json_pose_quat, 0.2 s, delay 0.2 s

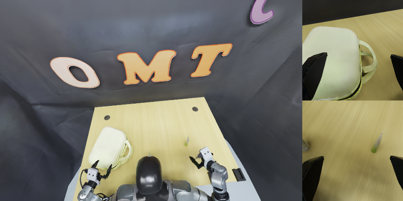R 173 -274 275, 72 35 -60, 40 -91 -5, 82. L 155 285 270, 91 -32 -27, -34 -94 -2, 82. Camera -62 -11 1094, 64 -1 -77, -6 -100 -3
{"right": {"position": [0.173, -0.274, 0.275], "rotation": [0.117, -0.877, -0.173, -0.433], "gripper": 0.082}, "left": {"position": [0.155, 0.285, 0.270], "rotation": [0.097, 0.783, -0.143, 0.598], "gripper": 0.082}}

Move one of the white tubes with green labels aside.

{"right": {"position": [0.179, -0.250, 0.252], "rotation": [0.161, -0.858, -0.223, -0.434]}}
